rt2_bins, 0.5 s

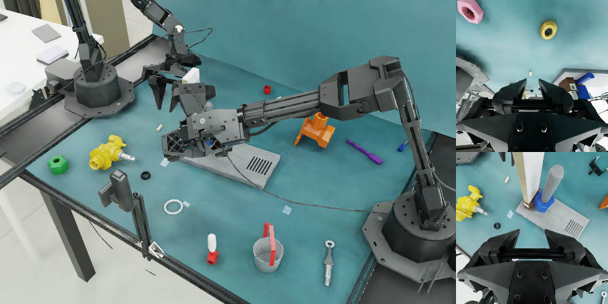R -97 32 98, 46 38 -81, 65 -76 1, 64. L 38 242 58, -49 -13 -86, 22 -98 2, 29. Camera -682 -439 796, 61 40 -69, 55 -84 0

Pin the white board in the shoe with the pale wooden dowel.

0 128 128 128 128 128 128 11 124 129 122 128 128 128 146
